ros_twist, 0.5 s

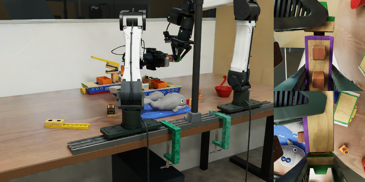R 301 -150 206, 23 11 -97, 31 -95 -3, 31. L 366 -121 201, 8 -100 -1, -1 0 -100, 31. Camera -784 651 379, 86 -46 -24, -47 -88 0

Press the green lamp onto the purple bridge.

right_twist: {linear: {x: 0.003, y: 0.006, z: -0.001}, angular: {x: 0.00, y: -0.01, z: 0.02}}
right_gripper: {position: 0.020}
left_twist: {linear: {x: -0.007, y: -0.007, z: 0.002}, angular: {x: 0.00, y: 0.00, z: -0.01}}
left_gripper: {position: 0.019}
